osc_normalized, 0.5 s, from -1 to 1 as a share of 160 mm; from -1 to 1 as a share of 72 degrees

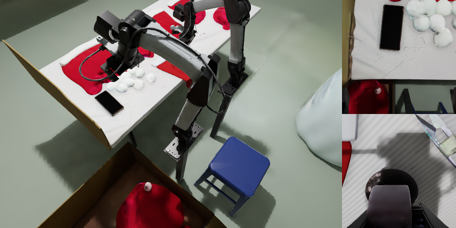R 359 -247 67, 9 0 -100, 13 -99 1, 39. L 279 282 296, 45 2 -89, 1 -100 -1, 98. Camera -201 572 800, 35 -43 -83, -77 -64 0

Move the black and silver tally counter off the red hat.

[-0.004, 0.002, -0.039, 0.004, 0.014, 0.002, 0.25, 0.000, 0.000, 0.000, 0.000, 0.000, 0.000, -1.00]
